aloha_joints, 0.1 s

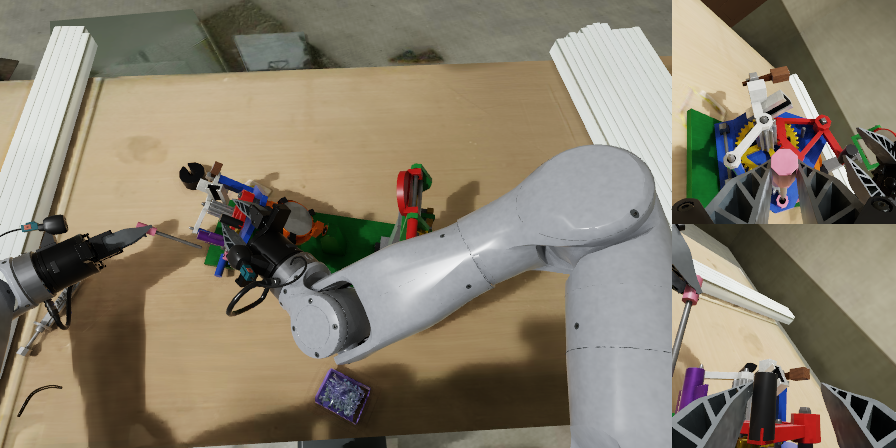R joints 3 -77 -36 -115 67 9 -64, 417 164 192, 77 62 -17, 55 -50 66, 42. L joints -82 29 88 -78 -79 46 -60, 413 312 150, 51 -84 -19, -35 -40 85, 14. Camera 101 15 757, 46 -2 -89, -5 -100 0
[-1.425, 0.498, 1.534, -1.360, -1.386, 0.804, -1.041, 0.16, 0.045, -1.336, -0.623, -2.009, 1.168, 0.161, -1.112, 0.51]

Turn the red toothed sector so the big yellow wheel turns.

[-1.425, 0.498, 1.534, -1.360, -1.386, 0.804, -1.041, 0.00, 0.056, -1.324, -0.621, -2.014, 1.165, 0.162, -1.117, 0.50]
